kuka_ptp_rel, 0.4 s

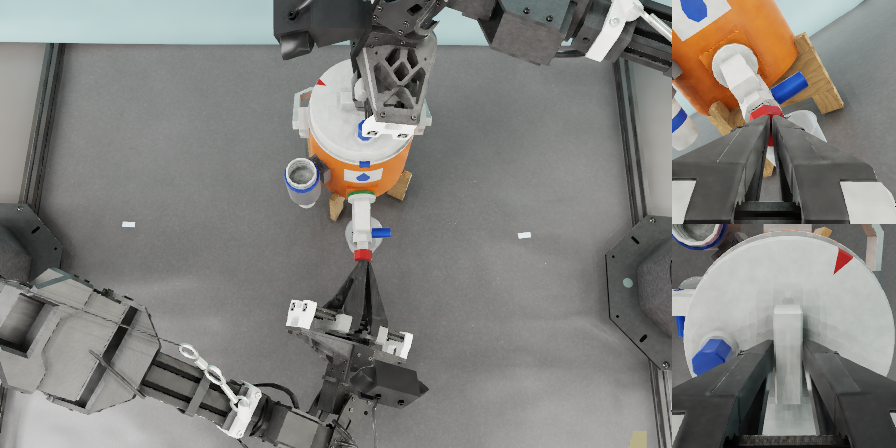R joints -19 12 -9 5 75 -27, 164 -32 236, -2 27 -96, 100 6 0, 14. L joints -23 52 -11 84 99 -99, 7 -43 90, 98 -22 2, -18 -83 -53, 0. Camera -145 -12 810, 28 1 -96, 2 -100 0

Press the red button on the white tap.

R: PTP_REL {A1 0.00, A2 -0.06, A3 0.08, A4 -0.01, A5 0.00, A6 0.00}
R: GRIP(8.9)
L: PTP_REL {A1 0.57, A2 -0.41, A3 0.88, A4 0.31, A5 -0.47, A6 -0.43}
